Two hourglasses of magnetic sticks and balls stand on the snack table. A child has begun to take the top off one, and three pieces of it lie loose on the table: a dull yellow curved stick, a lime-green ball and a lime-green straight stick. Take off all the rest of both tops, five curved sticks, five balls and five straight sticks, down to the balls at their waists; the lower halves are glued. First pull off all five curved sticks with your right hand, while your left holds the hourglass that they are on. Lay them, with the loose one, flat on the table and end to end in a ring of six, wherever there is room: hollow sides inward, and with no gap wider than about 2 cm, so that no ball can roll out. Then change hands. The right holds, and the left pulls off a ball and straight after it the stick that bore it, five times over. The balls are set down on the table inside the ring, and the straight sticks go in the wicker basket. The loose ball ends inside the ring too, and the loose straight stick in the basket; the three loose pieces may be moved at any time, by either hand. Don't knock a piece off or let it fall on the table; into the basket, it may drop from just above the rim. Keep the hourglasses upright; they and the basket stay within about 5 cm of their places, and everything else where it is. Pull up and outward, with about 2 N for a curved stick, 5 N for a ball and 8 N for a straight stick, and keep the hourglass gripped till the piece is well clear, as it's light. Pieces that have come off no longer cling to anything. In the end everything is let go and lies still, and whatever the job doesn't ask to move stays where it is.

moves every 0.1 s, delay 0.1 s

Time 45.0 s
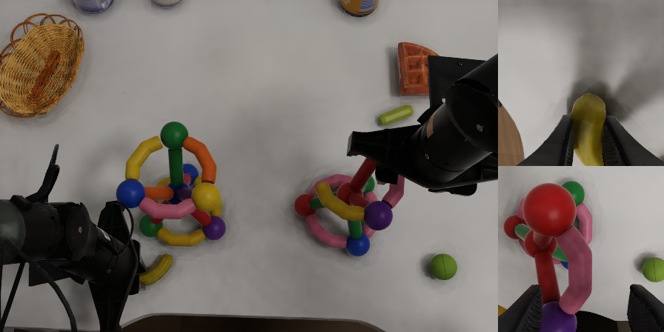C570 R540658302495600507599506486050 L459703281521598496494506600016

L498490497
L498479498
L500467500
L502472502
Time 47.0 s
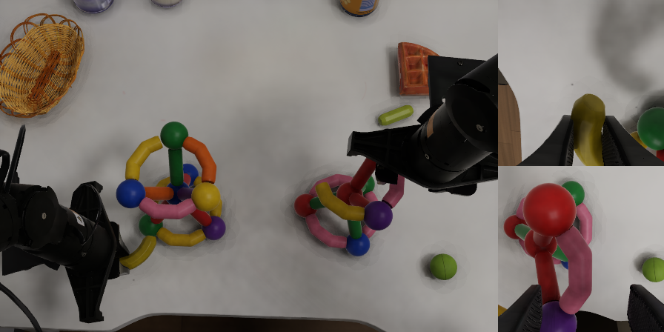C570 R540658302495600507599506486050 L454691286525597500488504599016

L482480524505493492490
L488479528506496493490
L492477533507497493490
L495477535506499495490
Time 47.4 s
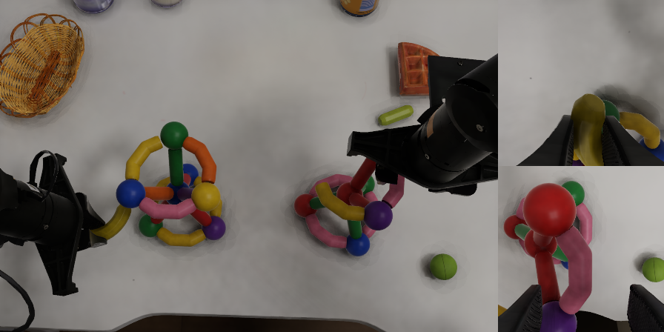C570 R540658302495600507599506486050 L448685294533594507480499598016

L498477535505500495490
L500479535504502496490
L502482535503503497490
L505483535502504497490
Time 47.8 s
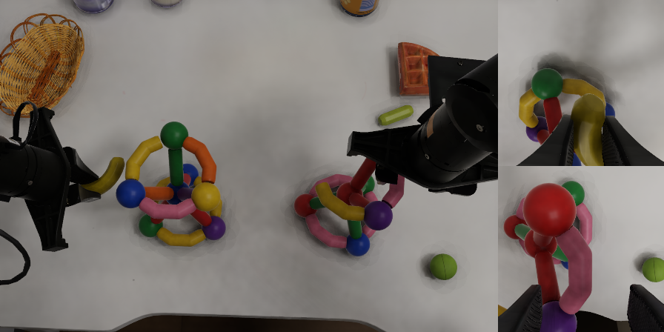C570 R540658302495600507599506486050 L447676307538592514481492598016

L506484535501504498490
L509485535501505498490
L511487535500506499490
L514489534500507500490
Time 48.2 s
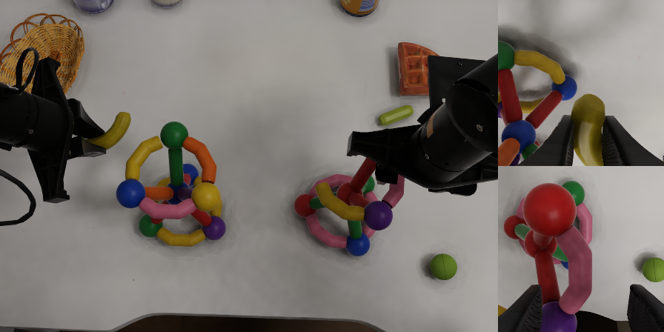C570 R540658302495600507599506486050 L450670319541590516486489598016

L517491533499507501490
L521494531499508501490
L524496530498508501490
L528499528498508502490
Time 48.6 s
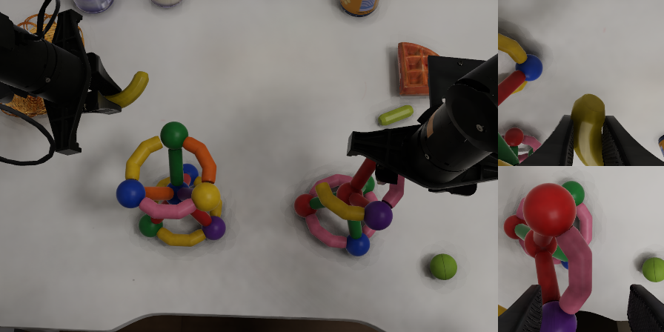C570 R540658302495600507599506486050 L455665331542590513495487599016

L531501527497508503490
L533504524497508503490
L535506522497508503490
L537509517497508504490
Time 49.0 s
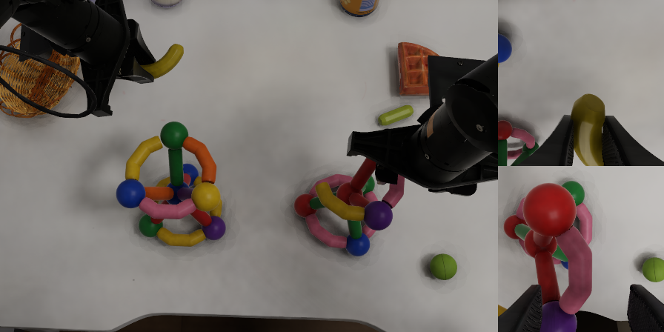C570 R540658302495600507599506486050 L466664340541591509506488599016

L538511514497507504490
L539514510497507504490
L540516508497507505490
L540519504497507505490
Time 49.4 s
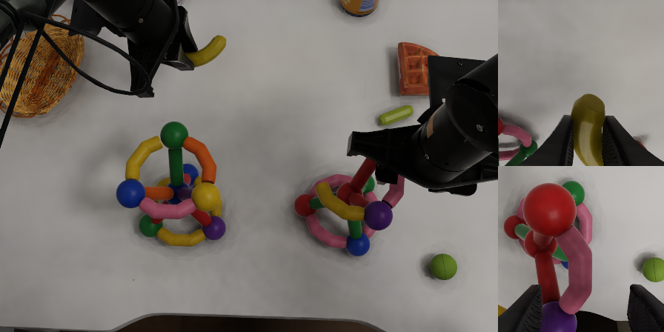C570 R540658302495600507599506486050 L478667345538593503516490598016

L540520501497507505490
L538522497497507505490
L538523495497507505490
L536525491497507506490
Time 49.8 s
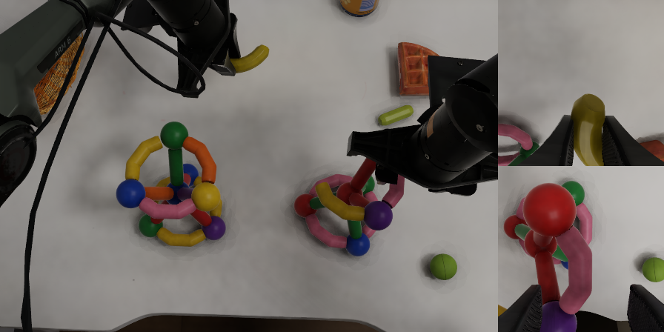C570 R540658302495600507599506486050 L491672346533594499525493597016

L535526489497507506490
L532529485497507506490
L530530483497507506490
L525533480497507506490
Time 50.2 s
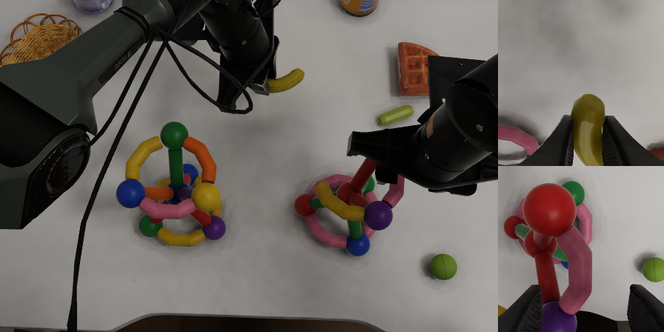C570 R540658302495600507599506486050 L502680342527596494534496594016

L521535478496508506490
L513526484497505504490
L507525487497504504490
L502525489497504503490
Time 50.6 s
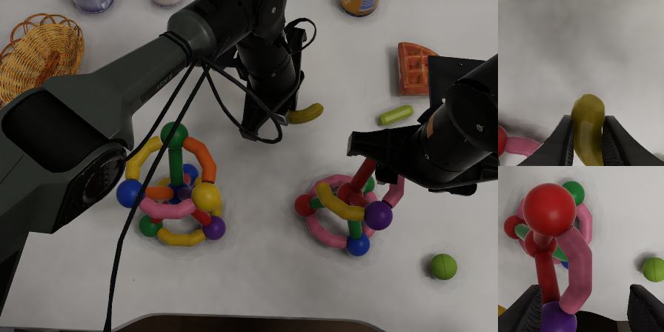C570 R540658302495600507599506486050 L508688335521597488541502591016

L501526488497504503490
L500522490498503502490
L501521493
L502520497
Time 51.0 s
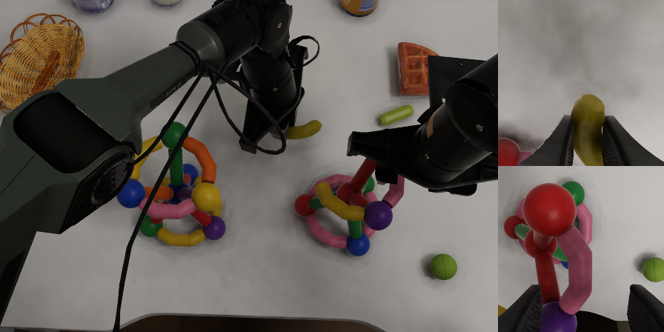C570 R540658302495600507599506486050 L508693332518597485544506589016

L502520498
L501519498
L501518498
L502517498
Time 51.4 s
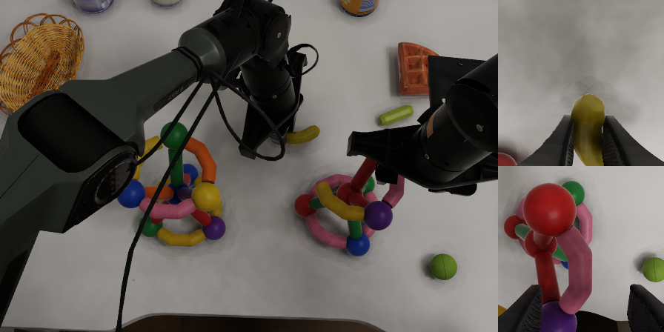C570 R540658302495600507599506486050 L507697332518597485545506589016

L502517498
L502516497
L502513497
L502510497
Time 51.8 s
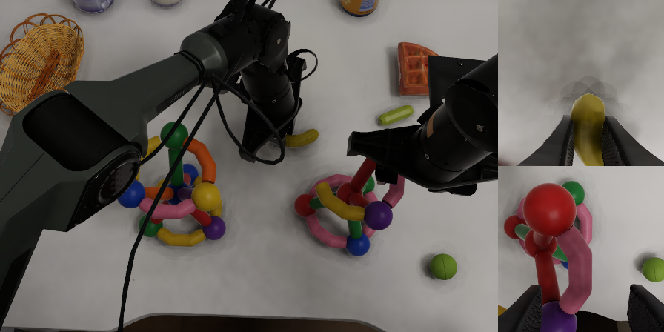C570 R540658302495600507599506486050 L507700332518597485545505589016

L502508497
L502507497
L502507497
L502506497
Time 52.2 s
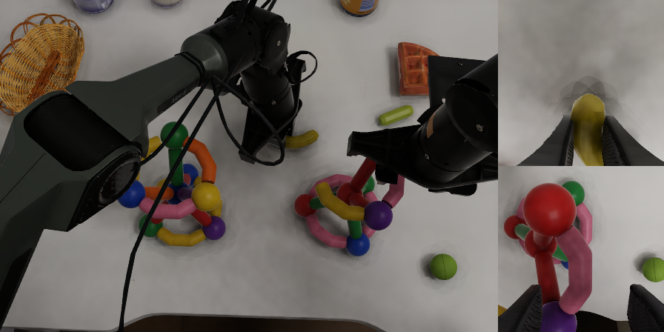C570 R540658302495600507599506486050 L507701332517597485545505589016

L501504498
L501502499
hold
hold
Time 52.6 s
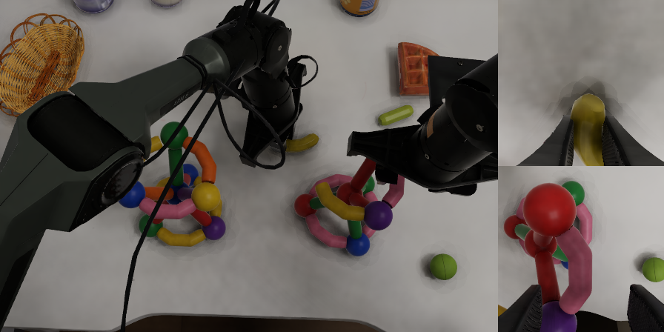C570 R540658302495600507599506486050 L508702331517597485545506589016

hold
L500500500499501500515
L500500500499501500515
L500499500500500500511
L500498502
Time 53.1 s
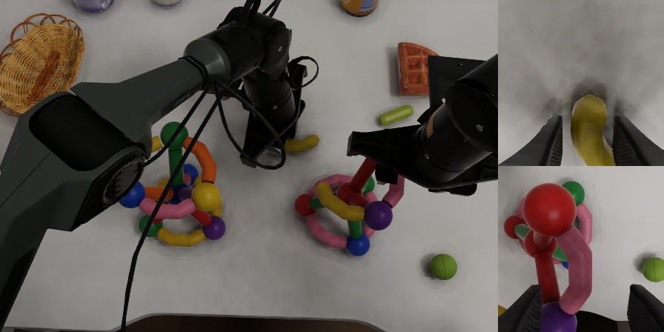C570 R540658302495600507599506486050 L508703331518597484545506589029

L500498501
L500498501
L500489501
L500481501
L501468501503504500500
L501457501505508501500
L501452501510514501500
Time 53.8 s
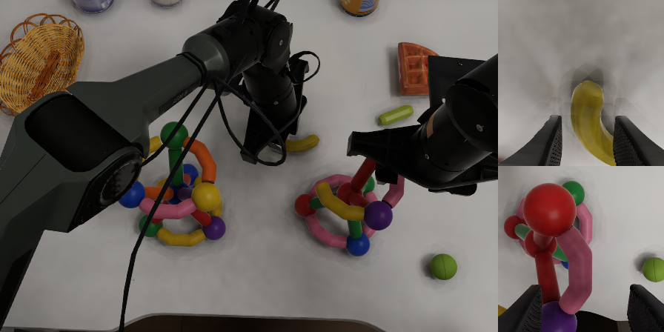C570 R540658302495600507599506486050 L508698331518597485546505588030

L500451500513518502500
L499454499515520502507
L498456498515520503507
L496460498515520504500
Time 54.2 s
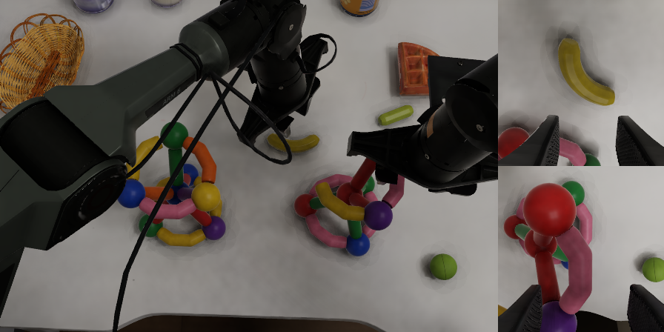C570 R540658302495600507599506486050 L510683332517598495562493579034

L494462497515520505500
L493464496515520506500
L492464496516520506500
L492466496516520506500
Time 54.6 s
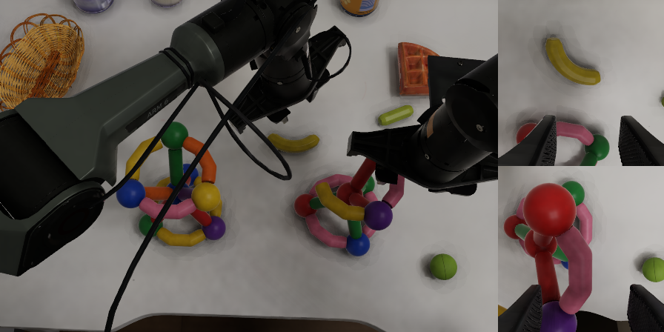C570 R540658302495600507599506486050 L510671331514599508577484561036

L491466497517519505500
L492468498517519505500
L493468499518519505500
L494470498518519505500
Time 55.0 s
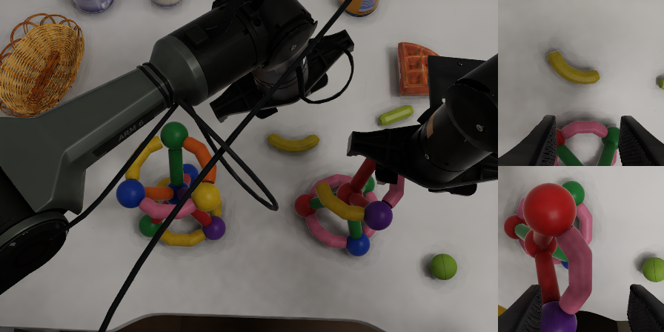C570 R540658302495600507599506486050 L507661329512597521589480541036

L494471498518519505500
L493472497518519506500
L493474497518519506500
L494476496518519506500
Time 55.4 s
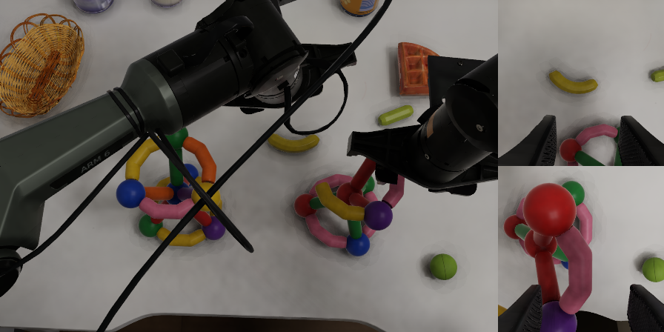C570 R540658302495600507599506486050 L505653328513593535596480517036

L495477495518520506500
L495479494518520506500
L496481494517520506500
L497483493517520506500
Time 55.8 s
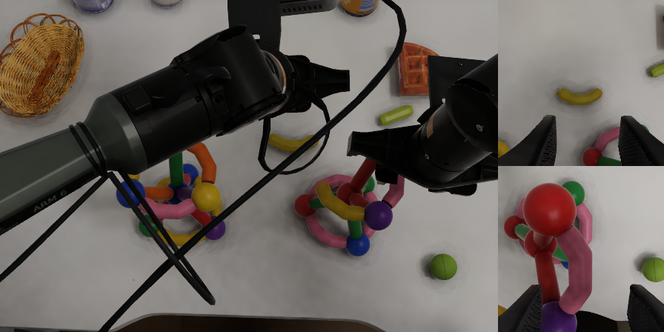C570 R540658302495600507599506486050 L503647325516587547599485493036

L497485492516520507500
L498487490516521507500
L499489489516521507500
L500492488515521507500
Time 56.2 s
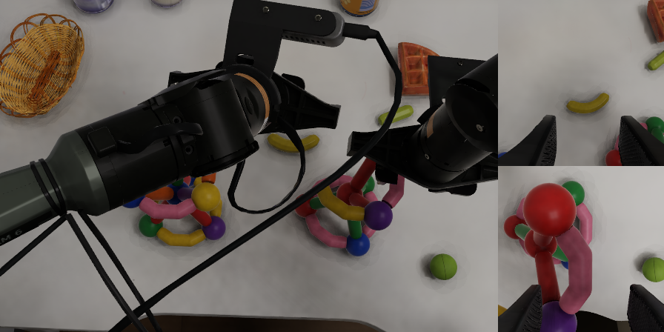C570 R540658302495600507599506486050 L502644322522580556595495470036

L501494487515521508500
L501496486514522508500
L502498485513522508500
L502500484513522508500
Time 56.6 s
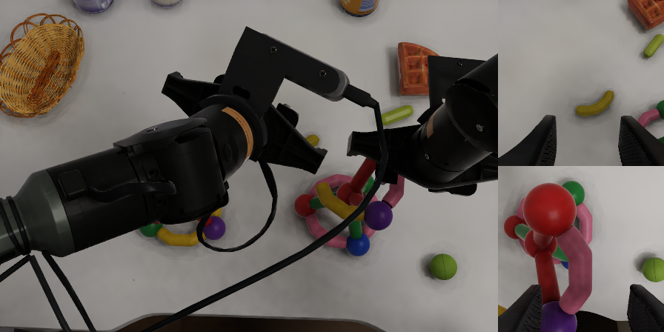C570 R540658302495600507599506486050 L501643317528574561586508450036

L503502482513522508500
L503504481512522508500
L504505481512523509500
L504507480511523509500
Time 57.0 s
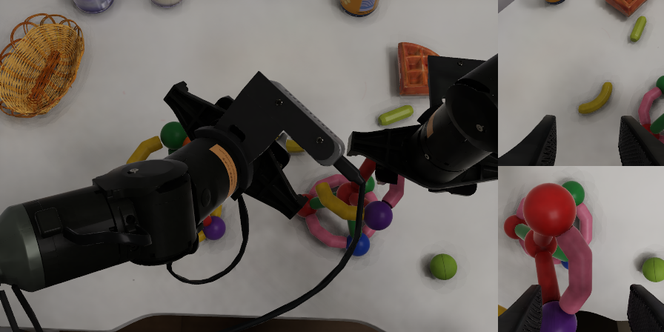C570 R540658302495600507599506486050 L501646311536570561570523433036

L504509479511523509500
L504510479510522509500
L503511478510522510500
L503512478510522510500
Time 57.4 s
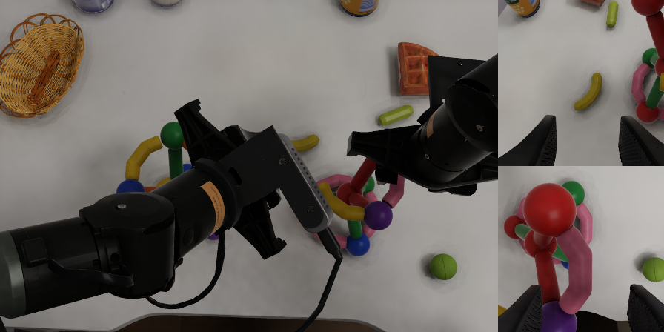C570 R540658302495600507599506486050 L501650305543569559549537421036

L503513478510522510500
L503514479509522510500
L503515479509522511500
L503515480509522511500
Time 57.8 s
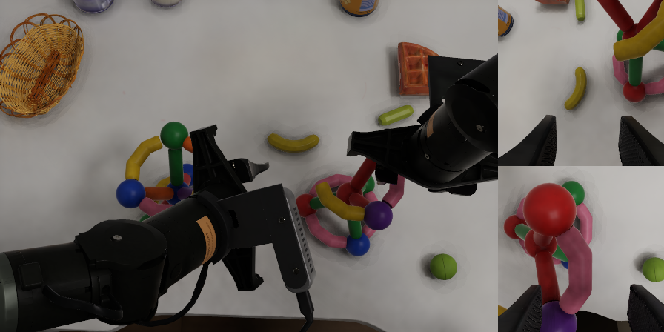C570 R540658302495600507599506486050 L501655298548569554525549416036

L503515480510522511500
L503515481510521512500
L503515482510521512500
L504516483510521513500
